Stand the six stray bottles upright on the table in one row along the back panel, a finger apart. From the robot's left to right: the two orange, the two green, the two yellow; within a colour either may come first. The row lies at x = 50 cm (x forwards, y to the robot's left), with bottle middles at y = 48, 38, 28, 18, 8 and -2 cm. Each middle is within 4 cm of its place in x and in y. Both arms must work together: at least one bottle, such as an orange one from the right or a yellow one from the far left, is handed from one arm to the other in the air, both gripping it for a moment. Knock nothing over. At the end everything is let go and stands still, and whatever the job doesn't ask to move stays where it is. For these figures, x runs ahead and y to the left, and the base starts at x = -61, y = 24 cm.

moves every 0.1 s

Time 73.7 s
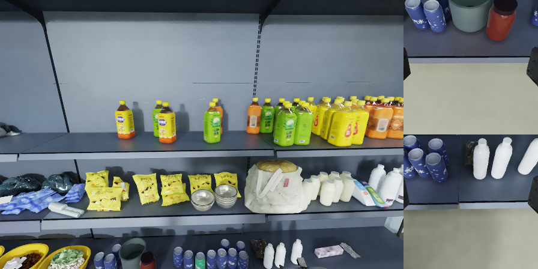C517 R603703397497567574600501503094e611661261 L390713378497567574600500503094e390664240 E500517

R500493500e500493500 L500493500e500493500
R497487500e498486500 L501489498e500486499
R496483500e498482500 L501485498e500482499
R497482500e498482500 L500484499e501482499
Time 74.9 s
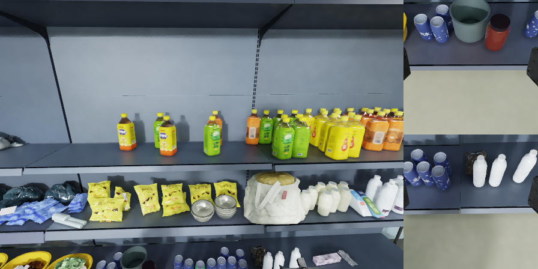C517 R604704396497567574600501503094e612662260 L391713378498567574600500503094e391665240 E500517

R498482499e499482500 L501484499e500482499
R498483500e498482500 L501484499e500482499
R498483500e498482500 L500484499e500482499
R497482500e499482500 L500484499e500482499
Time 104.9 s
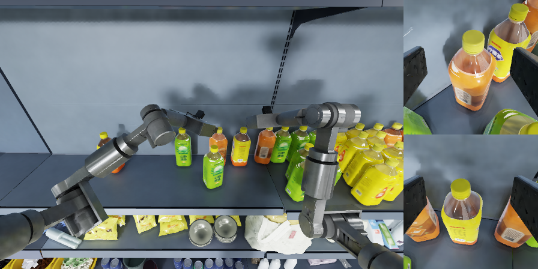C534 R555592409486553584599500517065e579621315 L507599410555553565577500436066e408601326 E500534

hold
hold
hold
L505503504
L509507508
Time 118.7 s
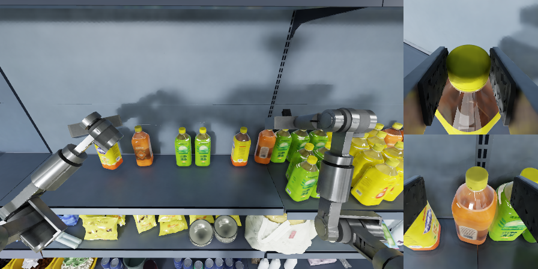C534 R579597413500553585600499500065e591624314 L386605416458555573587501549030e375612319 E500534

R509499499e497500499 L499498500
R502500500e494501499 L500498501
L500498500
hold
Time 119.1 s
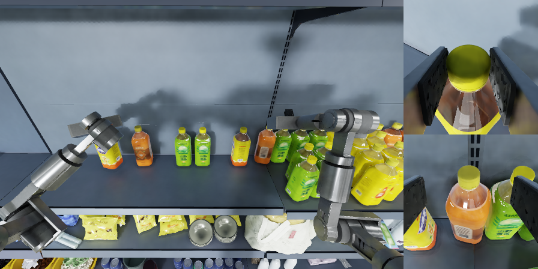C534 R581598413501553585600500499065e591625314 L386605416459554573587500549030e375612319 E500534

hold
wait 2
L504499497
L508500493501502500490
L518500484501506500490
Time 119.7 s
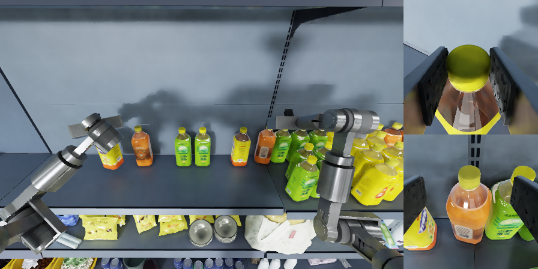C534 R581598413501553585600500499065e591625314 L389604414461554575588500547030e376613318 E500534

L526501476500508500490
L534500471500510500490
L541500468500511500490
L546501471500512500490
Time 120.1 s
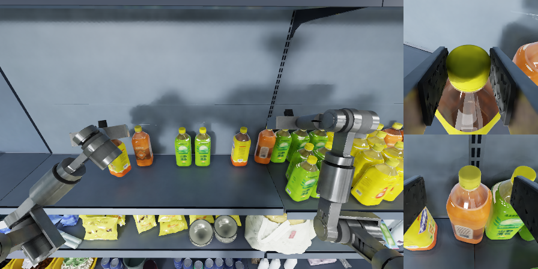C534 R581598413501553585600500499065e591625314 L404604402472553580594500533030e379618316 E500534

L547501475500512500490
L550500480499512500490e528511498
L552500484499512500490e533510498
L555500488500512499490
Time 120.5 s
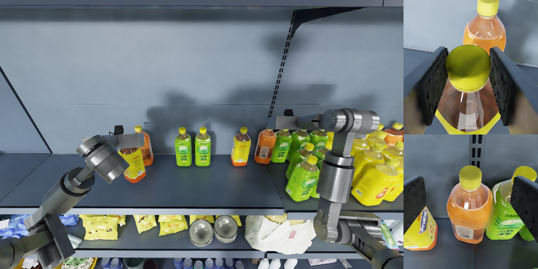C534 R581598413501553585600500499065e591625314 L425604394486554583599501516030e389621315 E500534

L556500491500512499490
L557500493500513499490
L557500495500513500490e534506495
L557500496500512500490e536506494
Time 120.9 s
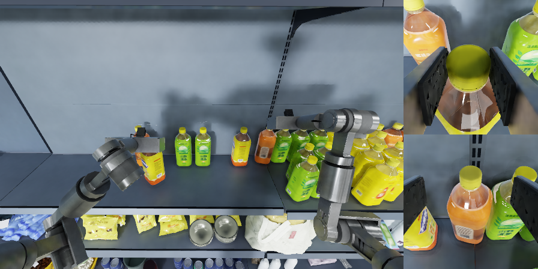C534 R581598413501553585600500499065e591625314 L449605392502554584600501497030e400623315 E500534

L558500496500512499490
L557499497500513500490
L556499498500513500490
L557499499500512500490e524496499
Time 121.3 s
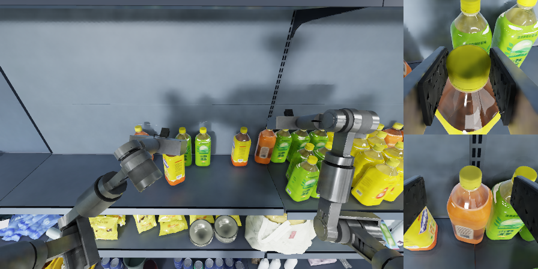C534 R581598413501553585600500499065e591625314 L472605392517554582598501479030e410622315 E500534

L557499499500512499490e525495499
L557499500500513499490
L557500502500513500490
L557499505500512500490
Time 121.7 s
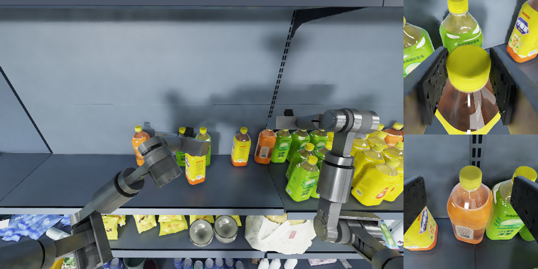C534 R581598413501553585600500499065e591625314 L496606393532554578592500462030e419618315 E500534

L556498507500512500490
L553498514500513500490
L550498521500513499490
L540498529500511499490e502470516
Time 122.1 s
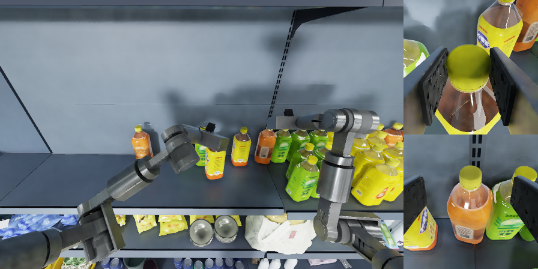C534 R581598413501553585600500499065e591625314 L517606400546554571584500446030e424610319 E500534

L532498533500510500490e498465518
L520497535500509500490
L513497534500508499490
L509499533500508499490
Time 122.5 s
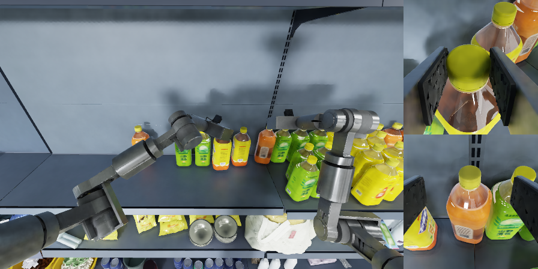C534 R581598413501553585600500499065e591625314 L525606415555554564576500435030e424598324 E500534

L506501532500508500490e496468512
L504505527499506499490e497472510
L502508523500504499490
L501514514
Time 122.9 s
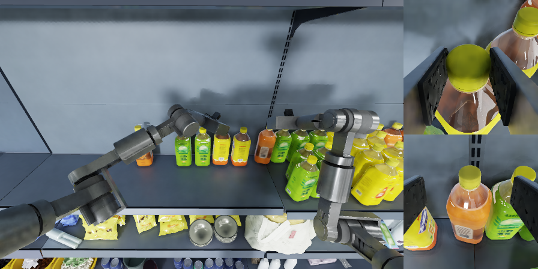C534 R581598413501553585600500499065e591625314 L526609426560554559570500429030e423590328 E500534

L502518505499502500490
L502515501
L501509500
L500507499
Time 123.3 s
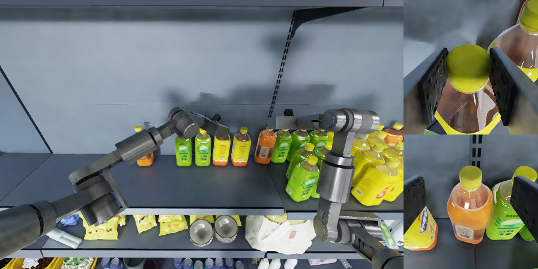C534 R581598413501553585600500499065e591625314 L527612427561553559569501428030e424590327 E500534

L500503499
hold
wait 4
R501503506 L500501499500500499536
R501508511 L500501499500499499536
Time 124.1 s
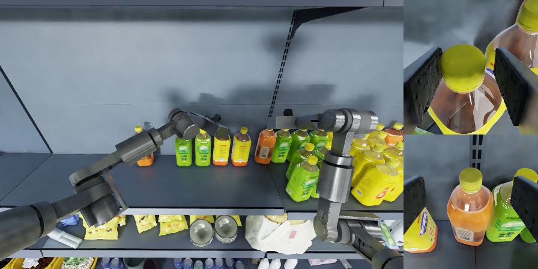C534 R581598415501553585600500499065e591625314 L527612427561553559569500428051e423591327 E500534

R502516523 L497496497500499500526
R502523533 L494490494
R502523534 L488480488
R501521532 L482473483500501500500e475500506
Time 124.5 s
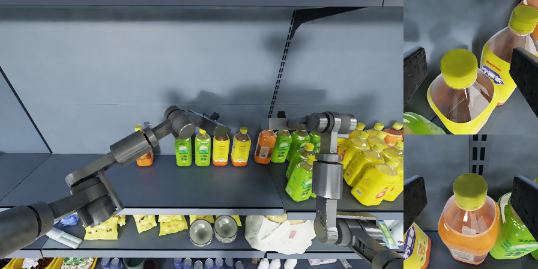C534 R581607427501553585600499499065e591626313 L524607423561553559569500428065e418593328 E500534

R500515524500500500460e494498500 L481478478501503499529
R501510516500500500460e494498500 L483485475502505497529
R500505508500500501460 L485494468503509495511
R500501502500500500468 L485500462504512494500
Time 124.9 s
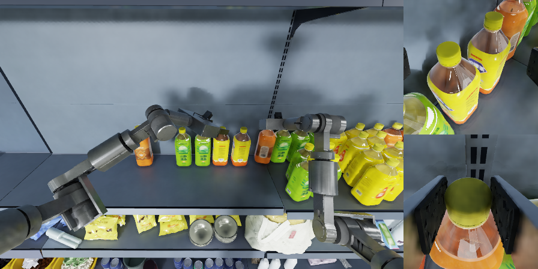C534 R582611433501553585600500499031e590625313 L517601410570547554561500421094e404599327 E500534

R500499500500500500469 L484504457504513493500
R500499500500500500469 L484503454505514492500e460537482
R500495500 L484503453504515491500e462535480
R500491500 L484503454503515491500
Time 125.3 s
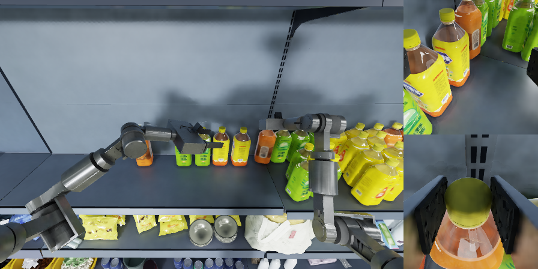C534 R582611433501553585600500499031e590625314 L512602391585535539541501409094e388612321 E500534

R500483500 L485502459502513492500
R500476500e492485510 L487502464501511493500
R500477501e491487508 L491502476501507495500
R499483501 L494501485500504497500
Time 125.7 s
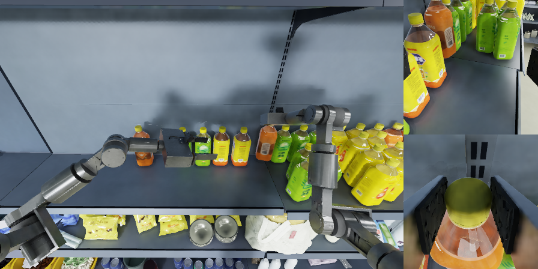C534 R582605433501555584600500499031e588621317 L507603378592527527528501404094e377617316 E500534

R500491500 L497500493
R500496500 L499500498
R500497501
R500498501
R500498501
R500498500
hold
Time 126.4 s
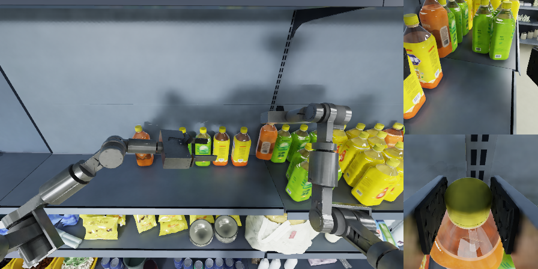C534 R582603433501554584600500499031e587620317 L507603377593526526527500404094e376617315 E500534

hold
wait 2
R497499495500499500490
R495498490500498500490
R490498480500495500490
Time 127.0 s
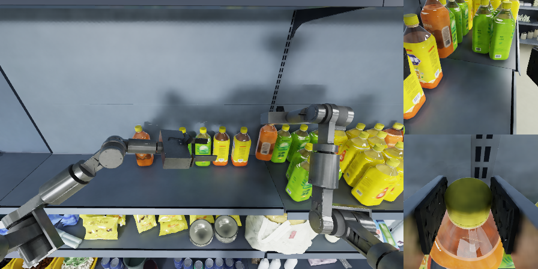C534 R580603430499554584600499502031e587621316 L507603377593526526527500404094e376617315 E500534

R486498472500493500490
R484498469500493501490
R484498468500493500490
R483497466500492500490
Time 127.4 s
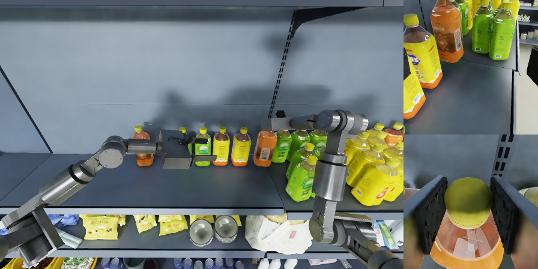C534 R574602416490554584599500512031e587626313 L507603377593526526527500404094e376617315 E500534

R481497464500492500490
R477497463500491500490e489508491
R472497462500490500490e487507491
R462497465500490501490
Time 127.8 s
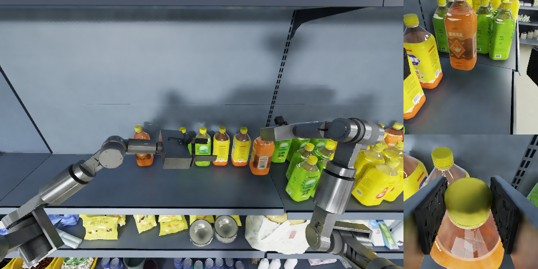C534 R563600401479554582597499526031e583629309 L507603377593526526527500404094e376617315 E500534

R455496468500489500490
R448496474500488500490
R445495479500488500490
R450496484500489500490
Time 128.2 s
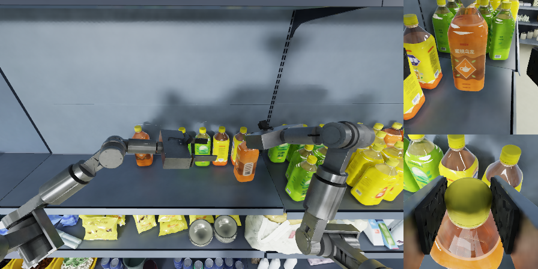C534 R542599390465554577591500541031e575629308 L507603377593526526527500404094e376617315 E500534

R456496488500491500490
R470497493500494500490e496496502
R481498496500496500490e503497503
R492499498
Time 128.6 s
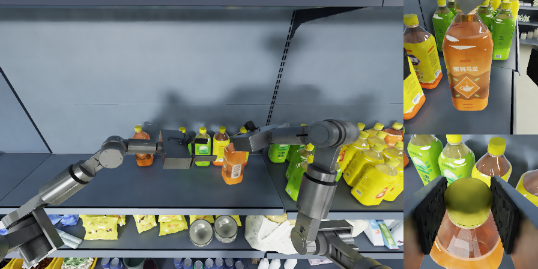C534 R530598387459554573587500549031e572628308 L507603377593526526527500404094e376617315 E500534

hold
hold
hold
hold
